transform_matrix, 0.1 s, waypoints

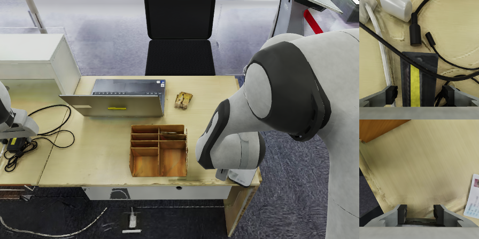R 456 -178 25, 0 0 -100, 89 -46 0, 42. L 557 624 26, 0 0 -100, 10 -99 0, 73. Camera -1 5 807, 65 -1 -76, -1 -100 1
right matrix: 0.463 0.886 -0.001 0.456 0.886 -0.463 -0.002 -0.178 -0.002 0.000 -1.000 0.025; gripper: 0.042
left matrix: 0.995 0.102 0.003 0.557 0.102 -0.995 0.004 0.624 0.003 -0.003 -1.000 0.026; gripper: 0.073

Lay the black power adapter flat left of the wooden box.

right matrix: 0.462 0.887 0.005 0.457 0.887 -0.462 -0.001 -0.176 0.001 0.005 -1.000 0.035; gripper: 0.043
left matrix: 0.994 0.105 -0.004 0.556 0.105 -0.994 0.004 0.623 -0.003 -0.004 -1.000 0.026; gripper: 0.067
